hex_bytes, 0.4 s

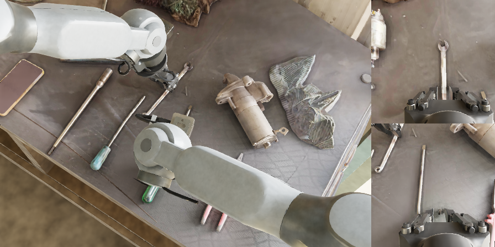R -4 944 395, 10 94 33, 95 1 -30, 25. L -46 944 604, 16 96 21, 82 -1 -58, 26. Camera 956, 0 88 47, 100 0 0

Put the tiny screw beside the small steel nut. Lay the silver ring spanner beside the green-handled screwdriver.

7FD80580E8017F67FDFFF80080380A8047FF7EAFFF
